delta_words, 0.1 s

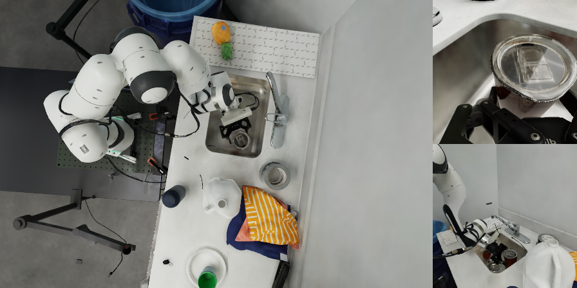R 97 1190 88, 30 54 -79, -93 -2 -37, 87. Camera 1131, -1 100 6, 100 1 0

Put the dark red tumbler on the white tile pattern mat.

R right 6 down 1 near 2 ccw 1 tipright 2
